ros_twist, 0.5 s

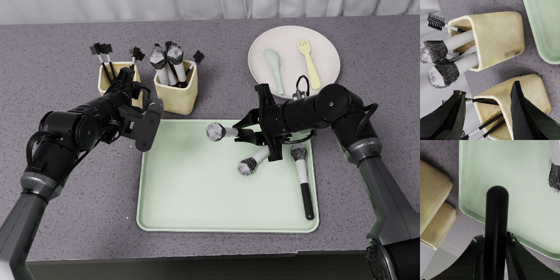R 427 -54 110, 18 69 -70, -90 -17 -41, 17. L 475 156 161, 72 -27 -65, -55 35 -76, 45. Camera 8 -2 857, 47 1 -88, 1 -100 -1

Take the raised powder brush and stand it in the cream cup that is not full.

right_twist: {linear: {x: 0.005, y: 0.085, z: 0.074}, angular: {x: 0.59, y: 0.38, z: -0.18}}
right_gripper: {position: 0.000}
left_twist: {linear: {x: -0.075, y: -0.100, z: 0.033}, angular: {x: -1.05, y: 0.55, z: -0.03}}
left_gripper: {position: 0.046}
